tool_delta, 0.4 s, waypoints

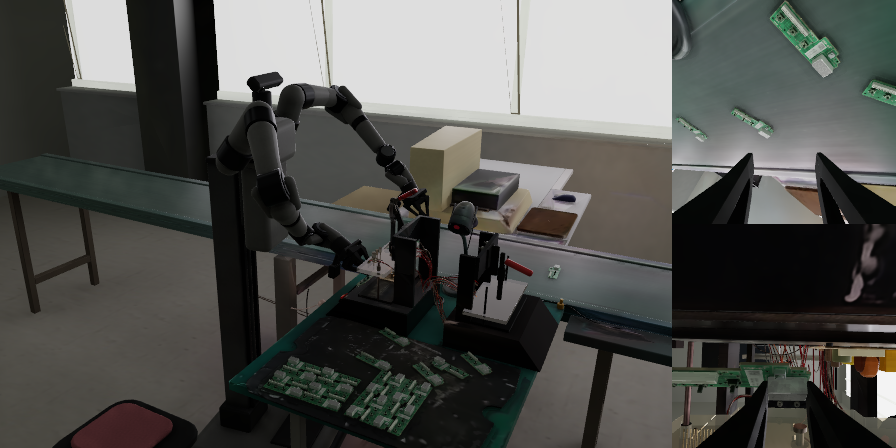R 100 747 1640, 74 51 -43, 51 0 86, 24. L 311 694 1996, 48 88 -7, -45 30 84, 39. Camera 864, 0 34 94, 100 0 0

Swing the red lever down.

R498505529498499501497 L511412424490514414501
